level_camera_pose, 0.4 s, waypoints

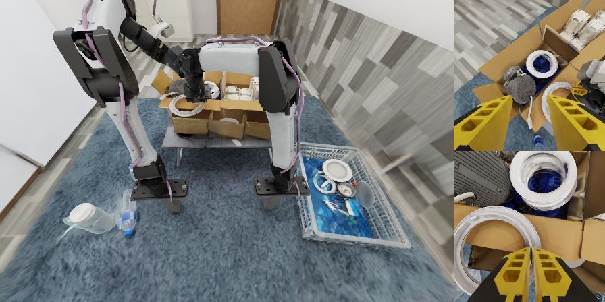R -110 388 574, -5 85 52, 99 0 11, 4. L -229 261 664, 47 75 46, 70 0 -71, 51. Camera 799, 1 79 61, 100 -2 0
R473597393495585552599500511004 L443565416547575546570500429051

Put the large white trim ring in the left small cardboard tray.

R473599396495583555600500509000 L441567415546577544571497430050
